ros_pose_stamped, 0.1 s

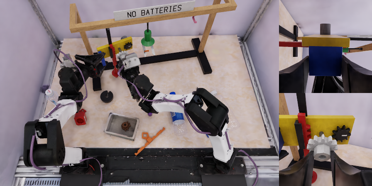R 407 115 260, 91 34 22, 35 -94 2, 28. L 406 208 266, 91 -42 1, -1 -1 100, 51. Camera -157 16 960, 49 4 -87, 1 -100 -4
right_pose: {position: {x: 0.4072, y: 0.1146, z: 0.2597}, orientation: {x: -0.615, y: -0.116, z: -0.768, w: 0.133}}
right_gripper: {position: 0.0275}
left_pose: {position: {x: 0.4059, y: 0.2079, z: 0.2658}, orientation: {x: 0.597, y: 0.375, z: 0.387, w: 0.594}}
left_gripper: {position: 0.0507}

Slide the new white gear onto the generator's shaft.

right_pose: {position: {x: 0.4146, y: 0.1183, z: 0.2687}, orientation: {x: -0.609, y: -0.118, z: -0.771, w: 0.148}}
right_gripper: {position: 0.0251}
left_pose: {position: {x: 0.4048, y: 0.2065, z: 0.2649}, orientation: {x: 0.598, y: 0.375, z: 0.378, w: 0.598}}
left_gripper: {position: 0.0076}
